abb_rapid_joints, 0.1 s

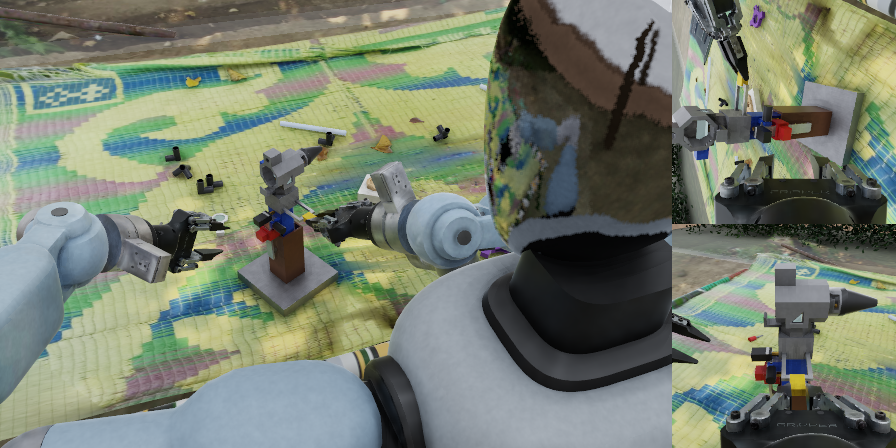R joints 6 55 -51 124 95 -20 68, 515 54 199, 79 37 -49, 42 -91 0, 15. L joints -30 -11 67 -104 7 -27 24, 525 204 193, 48 -66 -58, -35 45 -82, 39. Camera -243 272 883, 71 -24 -66, -32 -95 0
T_ROB_R: MoveAbsJ [5.9,54.9,-51.0,124.1,94.8,-19.7,68.0], vmax, fine, tool0;
T_ROB_R: g_MoveTo 15.4;
T_ROB_L: MoveAbsJ [-30.0,-11.1,67.4,-104.0,7.3,-27.5,23.7], vmax, fine, tool0;
T_ROB_L: g_MoveTo 38.9;

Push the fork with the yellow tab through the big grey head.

T_ROB_R: MoveAbsJ [6.2,55.4,-50.9,123.1,94.9,-19.8,67.4], vmax, fine, tool0;
T_ROB_R: g_MoveTo 0.0;
T_ROB_L: g_MoveTo 39.0;
